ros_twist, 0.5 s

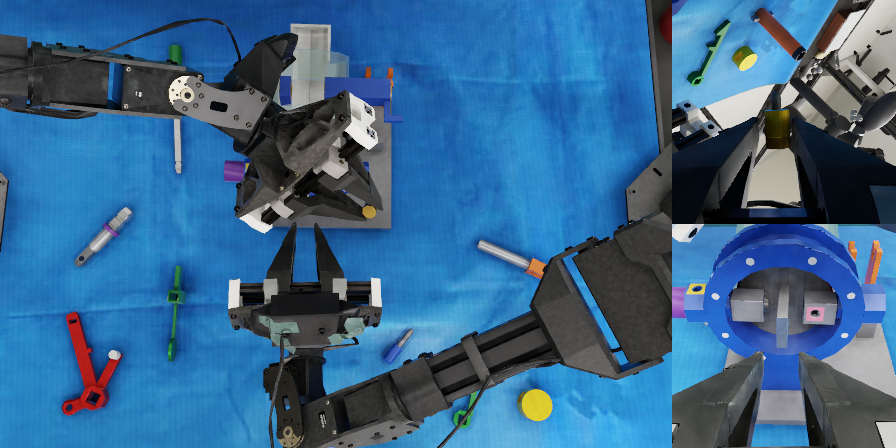R -32 15 121, 96 3 -26, 3 -100 -1, 15. L -17 -44 201, -28 -75 -60, 39 -66 64, 12. Camera -168 -2 809, 21 -2 -98, 1 -100 2

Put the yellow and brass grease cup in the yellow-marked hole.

right_twist: {linear: {x: 0.000, y: 0.000, z: 0.000}, angular: {x: 0.00, y: 0.00, z: 0.00}}
right_gripper: {position: 0.014}
left_twist: {linear: {x: 0.016, y: 0.106, z: -0.008}, angular: {x: -0.02, y: 0.35, z: 0.39}}
left_gripper: {position: 0.000}
